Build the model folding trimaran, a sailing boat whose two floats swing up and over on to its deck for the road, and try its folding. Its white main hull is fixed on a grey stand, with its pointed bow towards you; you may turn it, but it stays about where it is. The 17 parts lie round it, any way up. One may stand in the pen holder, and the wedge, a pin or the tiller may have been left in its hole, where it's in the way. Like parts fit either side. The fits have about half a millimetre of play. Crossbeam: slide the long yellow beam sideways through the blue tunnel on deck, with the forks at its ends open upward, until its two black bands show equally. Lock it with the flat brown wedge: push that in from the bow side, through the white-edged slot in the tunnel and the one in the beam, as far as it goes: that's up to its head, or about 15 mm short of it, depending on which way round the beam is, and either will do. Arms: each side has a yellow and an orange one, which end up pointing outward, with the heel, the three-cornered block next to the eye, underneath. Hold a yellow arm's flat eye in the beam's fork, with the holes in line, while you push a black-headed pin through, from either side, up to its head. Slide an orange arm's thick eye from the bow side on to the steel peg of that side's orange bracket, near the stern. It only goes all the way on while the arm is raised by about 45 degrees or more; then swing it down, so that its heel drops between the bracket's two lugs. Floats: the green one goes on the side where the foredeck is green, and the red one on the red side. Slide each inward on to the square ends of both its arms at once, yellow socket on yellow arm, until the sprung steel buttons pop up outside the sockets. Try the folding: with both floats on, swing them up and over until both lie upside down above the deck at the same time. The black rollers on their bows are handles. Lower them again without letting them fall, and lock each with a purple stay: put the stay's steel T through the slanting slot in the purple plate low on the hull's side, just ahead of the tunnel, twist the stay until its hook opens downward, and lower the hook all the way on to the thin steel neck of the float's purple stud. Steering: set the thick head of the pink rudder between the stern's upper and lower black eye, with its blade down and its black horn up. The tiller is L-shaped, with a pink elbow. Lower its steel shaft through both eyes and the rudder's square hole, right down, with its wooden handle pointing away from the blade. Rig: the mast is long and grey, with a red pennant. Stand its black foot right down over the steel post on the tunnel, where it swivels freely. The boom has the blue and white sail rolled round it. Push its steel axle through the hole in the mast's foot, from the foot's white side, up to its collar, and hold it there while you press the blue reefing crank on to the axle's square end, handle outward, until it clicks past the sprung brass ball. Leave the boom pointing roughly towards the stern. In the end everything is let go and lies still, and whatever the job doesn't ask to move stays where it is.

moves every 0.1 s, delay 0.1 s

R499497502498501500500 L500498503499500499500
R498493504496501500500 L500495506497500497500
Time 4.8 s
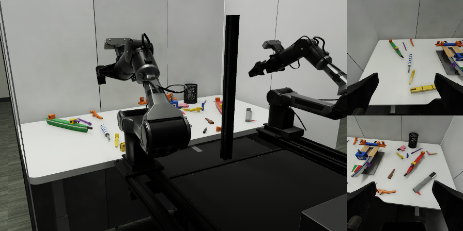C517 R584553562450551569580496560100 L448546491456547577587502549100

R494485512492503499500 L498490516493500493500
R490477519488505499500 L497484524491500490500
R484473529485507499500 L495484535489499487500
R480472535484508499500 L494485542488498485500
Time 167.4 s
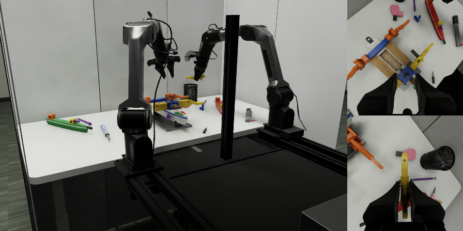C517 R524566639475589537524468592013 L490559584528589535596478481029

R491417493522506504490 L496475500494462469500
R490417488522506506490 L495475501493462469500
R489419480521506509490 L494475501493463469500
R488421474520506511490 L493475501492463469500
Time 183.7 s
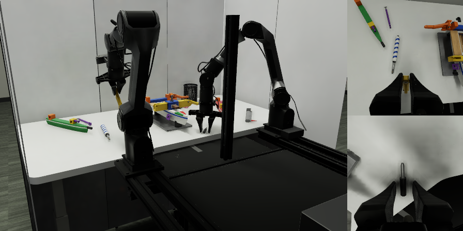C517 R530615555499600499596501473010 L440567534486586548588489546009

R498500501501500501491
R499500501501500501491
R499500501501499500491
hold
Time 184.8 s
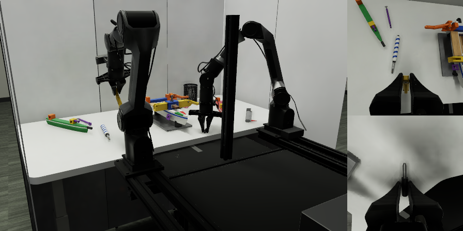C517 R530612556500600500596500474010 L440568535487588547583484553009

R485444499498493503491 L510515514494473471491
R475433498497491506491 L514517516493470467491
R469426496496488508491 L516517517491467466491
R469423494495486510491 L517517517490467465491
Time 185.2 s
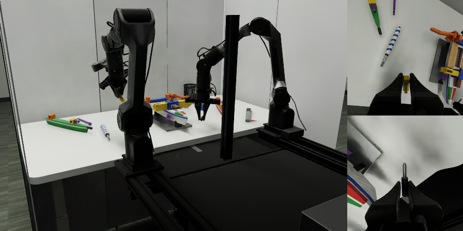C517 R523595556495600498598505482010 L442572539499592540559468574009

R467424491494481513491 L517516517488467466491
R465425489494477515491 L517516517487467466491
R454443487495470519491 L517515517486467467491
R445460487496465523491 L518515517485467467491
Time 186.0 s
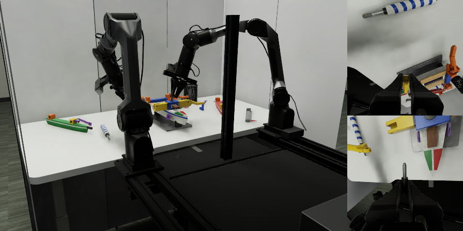C517 R492579550465591477584541535010 L451582551535589528472481594009

R471535512504491514491 L518512514487480478491
R476521517504495510491 L520514513490486483491
R482506518503498507491 L518513509494492489491
R485497515502499505491 L517511507496496493491
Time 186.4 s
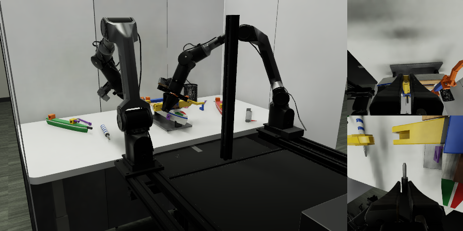C517 R486592553459588476577547543010 L455587554545585526453498588009

R488491510501499504491 L512506505498498495491
R491490506501500504491 L509505503498499496491
R494492502500499503491 L507503501498499496491
R496493501 L507503500498499497491
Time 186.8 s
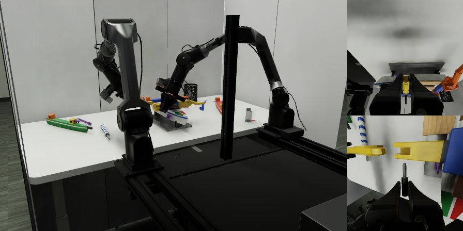C517 R484592555457587477576548544010 L456588555546585526452498588009

R496493501 L507502500498499497491
R496492501 L507502500498499497491
R496492501 L507502500498499496491
R496492501 L506502500498500497491
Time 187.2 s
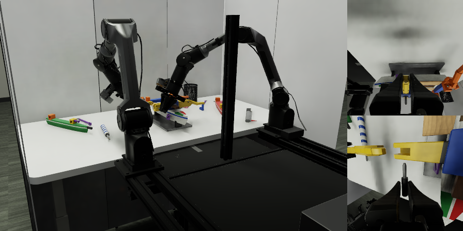C517 R484592556457588477576548544010 L456588556546585526452498588009

R496492500 L506502500498500497491
R496492500 L506502500498499497491
R497493500 L506502500498499497491
R497494500 L506502500498500497491
R497494500 L506502500498500497491
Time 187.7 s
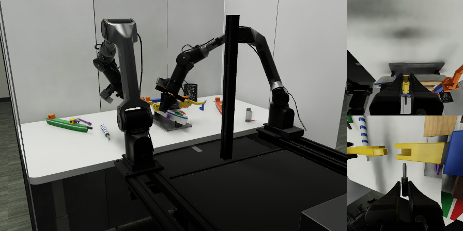C517 R484591556457587477575549544010 L456588556546585526452499588009

R498495500 L507502500499500497491
R498495500 L506502500499500497491
R499496500 L506502500498500497491
R499496500 L507502500498500496491
R499496500 L506502500498499497491
R499496500 L506502500499500497491
R499496500 L506502500499500497491
R499496500 L506502500499500497491
R499497500 L507502500498499497491
R499497500 L507502500498499496491
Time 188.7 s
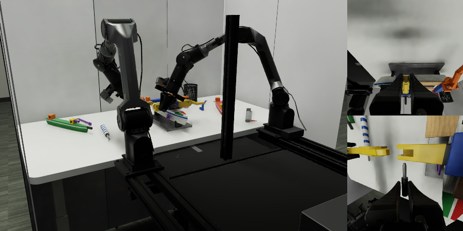C517 R483591556456587476575550544010 L457588556546585527452499588009

R499498500 L506502500498500497491
R499498500 L505502499498500497491
R499498500 L505502499
L505501499
L505501499
L505501499
L506503499
L508504499
L509505498
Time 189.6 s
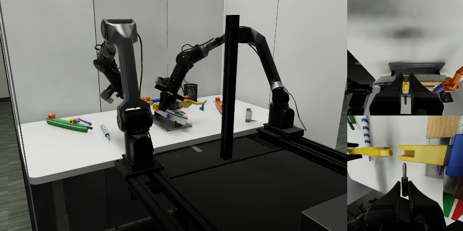C517 R483590556456587476575550544010 L457588556546585526452499588009

L509505498
L507505499
L505504500
L505504501
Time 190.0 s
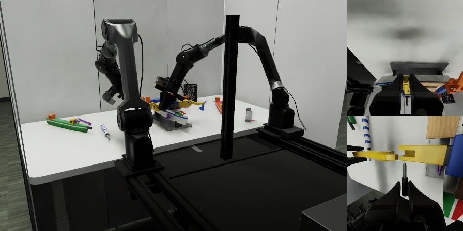C517 R483590556456587477574550544010 L459589555547584525452501588009

L505505501
L506506501
L506505501
L507505501
L507505501
L506504501
L506504500
L506504500
L506504500
L506504500
L506504501
L504503502
L504503503
L503503503
L502502504
L501501505
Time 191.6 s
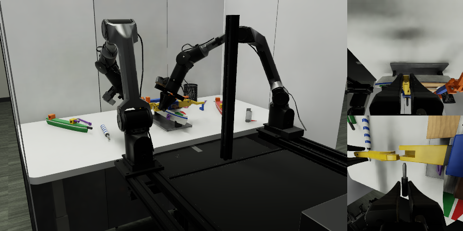C517 R483590556456587477574550544010 L459589555547584525452501588009

L500501505
L500501505
L499501505
L499500505
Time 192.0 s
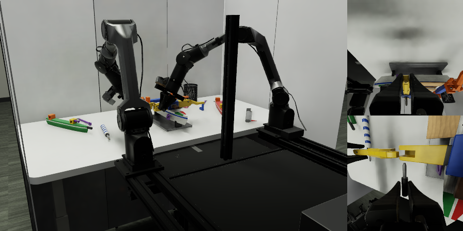C517 R483590556456587477574550544010 L459590557548584525452501588009

L499500504
L500499503
L501500503
L502501503
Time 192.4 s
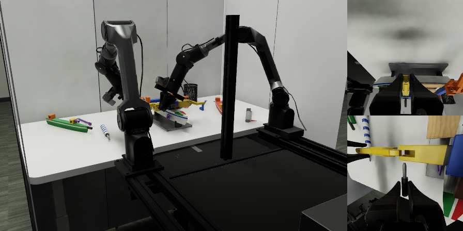C517 R483590556456587477574550544010 L459591557548584525452501588009

L500500500
L500500500
hold
hold
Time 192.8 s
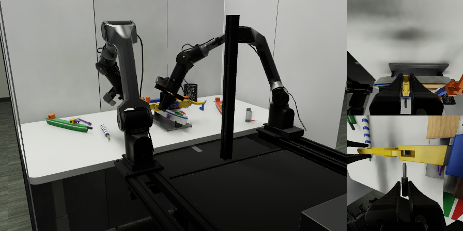C517 R483590556456587477574550544010 L459591557548584525452502588009

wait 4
L500500500
L501500501500501500491
L502501502501501501491
L504503503
L504503503
L503502502
L502501501
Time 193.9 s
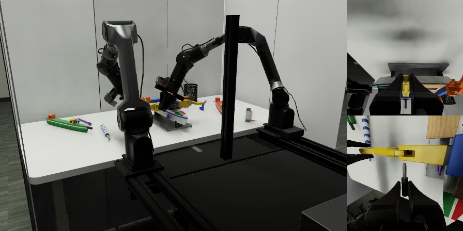C517 R483590556456587477574550544010 L460591557548584525452501588009

L501501501
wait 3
L501501501500500500507
hold
hold
L501501500
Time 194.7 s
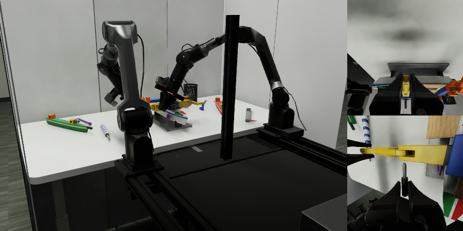C517 R483590556456587477574550544010 L461592558548584525452501588010

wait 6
L500501500500500500490
hold
hold
hold
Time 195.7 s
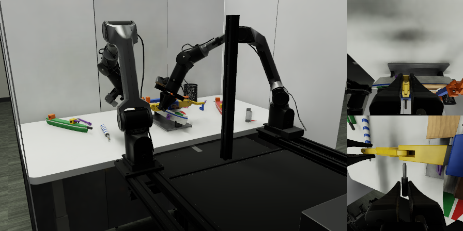C517 R483590556456586477574550544010 L461592558548584525452500588009

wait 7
R500500501
R499500502
R499499502
R499500503
R499501504
R500502504
R501503504
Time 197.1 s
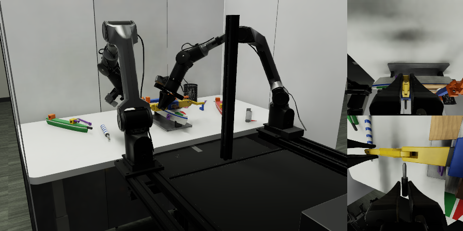C517 R482589556455586476574551544010 L461592558548584525452500588009

R501504503
R501504502
R501504502
R501504502
R501504502
R501504502
R501504502
R501504502
R501503501
R501502501
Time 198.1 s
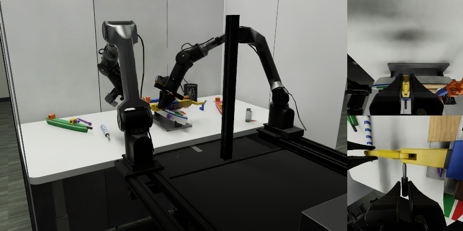C517 R482589557455586476574550544010 L461592558547584525452500588009

hold
hold
hold
R500502500
R501502500
R501502500
hold
hold
hold
R501502500
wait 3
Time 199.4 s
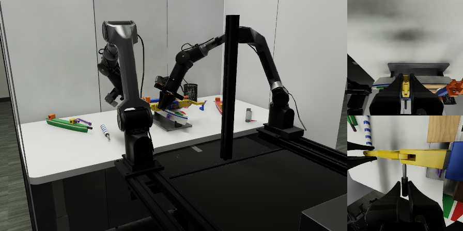C517 R483590557456586476574550544010 L461592558547584525452500588009

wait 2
R500501500
R499501501
R497500503
R496500506
R495498507
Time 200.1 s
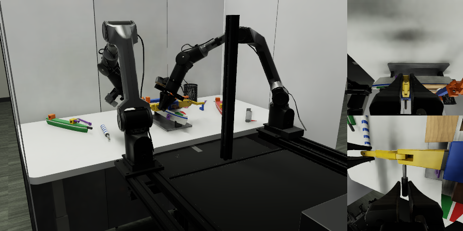C517 R483591557456587476575550544010 L461592558547584525452500588009

R494497509
R493497511
R492497513
R491498515501502502491
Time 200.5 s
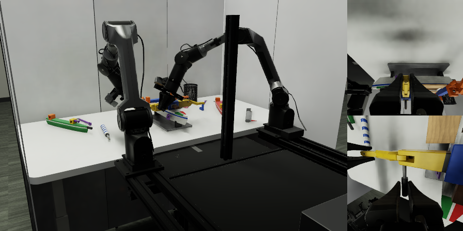C517 R482590558457587475574550544010 L461592558548584525452500588009

R493499513
R494499511
R494499510
R496499507
